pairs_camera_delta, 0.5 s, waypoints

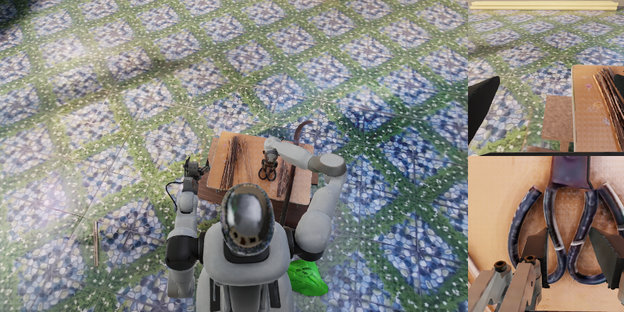R 206 93 1623, 2 49 87, 97 19 -13, 36. L -191 9 1456, 10 -72 69, 99 9 -6, 98. Camera 1479, -2 -49 -87

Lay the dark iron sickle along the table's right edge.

R: position x=+5 y=-10 z=-14 rotation rx=+0.0 ry=+0.0 rz=+0.1 grip=+14
